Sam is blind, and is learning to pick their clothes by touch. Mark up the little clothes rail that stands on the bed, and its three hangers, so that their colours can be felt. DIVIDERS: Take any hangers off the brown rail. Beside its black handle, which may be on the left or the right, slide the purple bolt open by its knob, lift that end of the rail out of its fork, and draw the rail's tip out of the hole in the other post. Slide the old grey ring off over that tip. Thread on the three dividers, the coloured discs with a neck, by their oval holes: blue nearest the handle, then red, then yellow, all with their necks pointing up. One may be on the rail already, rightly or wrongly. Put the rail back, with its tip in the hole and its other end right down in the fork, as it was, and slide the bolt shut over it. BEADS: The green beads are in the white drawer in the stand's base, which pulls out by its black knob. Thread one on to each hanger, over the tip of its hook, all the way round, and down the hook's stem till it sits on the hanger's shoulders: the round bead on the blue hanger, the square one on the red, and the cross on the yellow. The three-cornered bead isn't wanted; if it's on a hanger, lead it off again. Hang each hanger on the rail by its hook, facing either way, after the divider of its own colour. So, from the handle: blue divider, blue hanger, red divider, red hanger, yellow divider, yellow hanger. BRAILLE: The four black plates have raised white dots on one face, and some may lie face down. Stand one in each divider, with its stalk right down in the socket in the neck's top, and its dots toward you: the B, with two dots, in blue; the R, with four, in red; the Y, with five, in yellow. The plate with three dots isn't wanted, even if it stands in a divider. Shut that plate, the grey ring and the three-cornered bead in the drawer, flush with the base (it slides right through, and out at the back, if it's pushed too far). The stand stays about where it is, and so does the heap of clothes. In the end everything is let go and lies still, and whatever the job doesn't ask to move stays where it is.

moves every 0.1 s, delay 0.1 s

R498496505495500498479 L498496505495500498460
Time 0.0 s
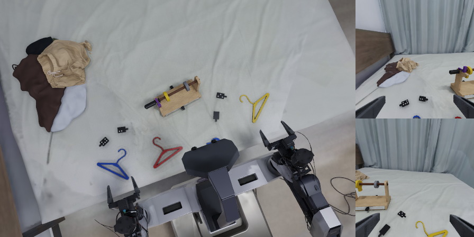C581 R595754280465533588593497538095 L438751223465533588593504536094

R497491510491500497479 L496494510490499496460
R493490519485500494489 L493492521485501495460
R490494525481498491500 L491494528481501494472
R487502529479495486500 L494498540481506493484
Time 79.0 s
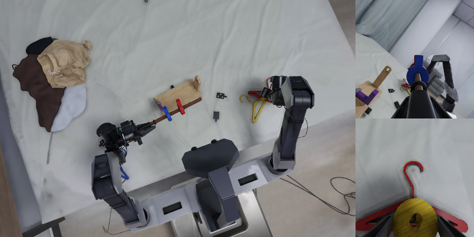C581 R618815330513594532593500462052 L472751281591508541536436432020

R500498501
R500497501
R500497502
R500498502
R500498501
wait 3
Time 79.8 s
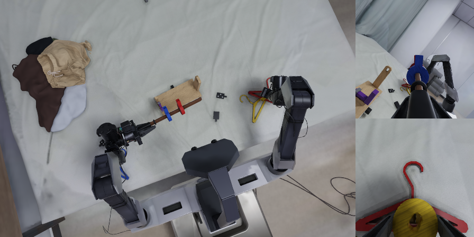C581 R618815330513594532593500462052 L472751281591508541536436432020

hold
R501504499
R501508498
R500513497499499501490
R500517495
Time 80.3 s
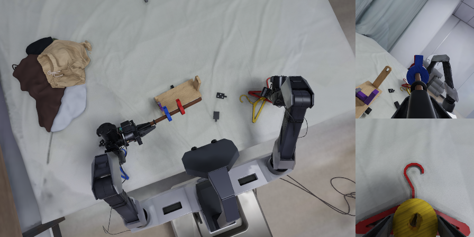C581 R618815331513593534593501462052 L472751281591508541536436432020

R500515496
R500512496
R500509498
R500507498
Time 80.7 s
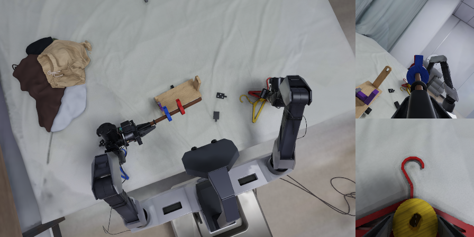C581 R618820330513594533593501463052 L472751281591508541536436432020

R500505498
R499503499
R499502499
R499502499
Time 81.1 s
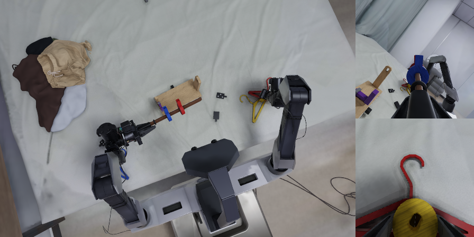C581 R618821330513594533593501463052 L472751281591508541536436432020

R499502499
hold
hold
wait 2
R500500500500500500517
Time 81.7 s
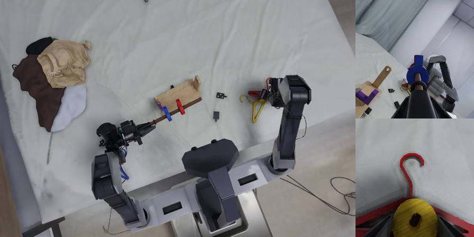C581 R618821330513594532593501463052 L472751281591508541536436432020

R500500500500500500517
R500500500500500500513
hold
hold
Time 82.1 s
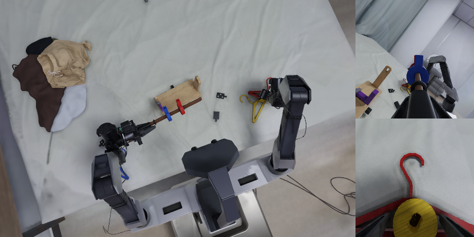C581 R618821330512594532593501463066 L472751281591508541536436432020

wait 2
R499491497
R498483494
R493468489500501500469
R488458486500501501469
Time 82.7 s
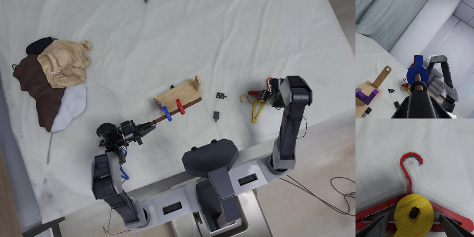C581 R618818327513594531593500462060 L472751281591508541536436432020

R474462472498503503481
R463472459497505504500
R460486446494504504500
R464495443493503504500
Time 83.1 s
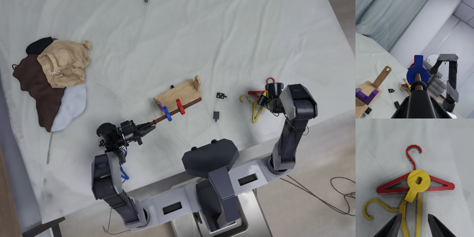C581 R608807313511596525589502455036 L472751281591508541536436432020

R475509451494502502500
R484520460495501501500
R493519477496500500500
R499514488496499500500
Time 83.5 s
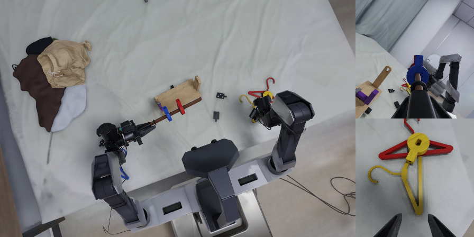C581 R599810296508598518587501451036 L472751281591508541536436432020

R501506498
R501502500
hold
hold
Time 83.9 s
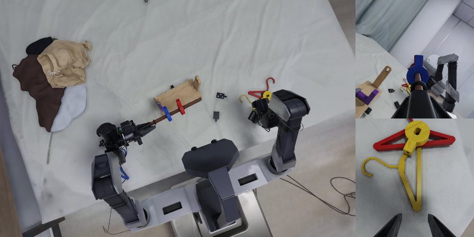C581 R599813295508598516587501451036 L472751281591508541536436432020

hold
R502508501500494499500
R503515502500489499500
R505524500499490500500
R506529500498493500500
R505527499498497499500
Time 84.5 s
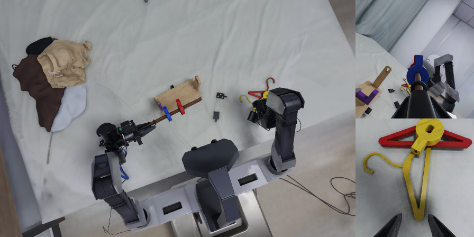C581 R599818297505598519593502464036 L472751281591508541536436432020

R503522498
R502515499
R501511499
R501505500500500500464
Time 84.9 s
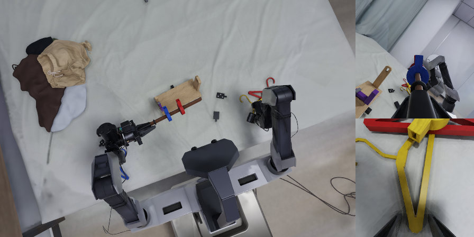C581 R600826297506598517594501465036 L472751281591508541536436432020

R500502501500500500464
R500500502500500500478
R500500501500500500479
R500500501500500500479
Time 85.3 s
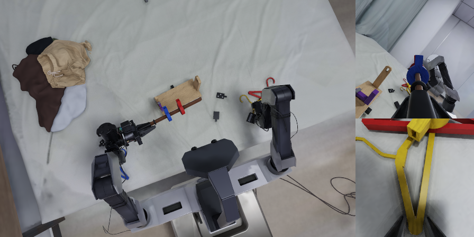C581 R600826297506598517594501465021 L472751281591508541536436432020

R500500501500500500479
hold
hold
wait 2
R501500507500498500490 L502507498505501503490
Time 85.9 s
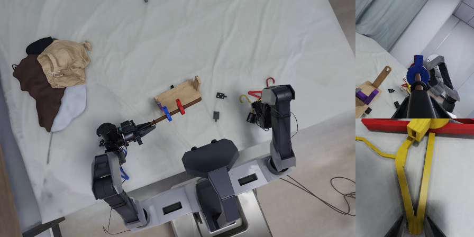C581 R600826297506598517594501465021 L472751281591508541536436432020

R503499513501496500490 L505513497509503506490
R504499520501495500490 L507522495512505507490
R504499524502495500490 L508526494515506508490
R504498530502493500490 L510528492516507509490
